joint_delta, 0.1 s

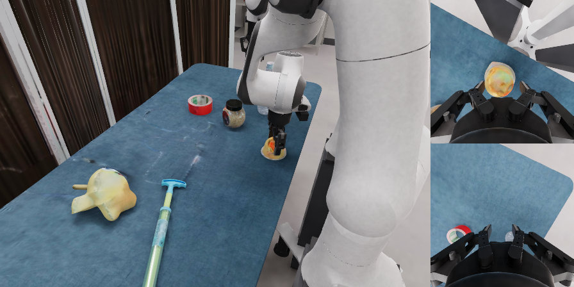R joints -17 0 -14 -134 0 134 -7, 434 -511 196, -1 0 -100, -93 -36 1, 50. L joints -19 20 -35 -143 33 156 26, 239 -144 38, 2 1 -100, -43 90 0, 85. Camera 118 671 662, 31 -73 -61, -92 -39 0

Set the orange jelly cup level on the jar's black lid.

R500500500500500500500501 L485530515522513503489501
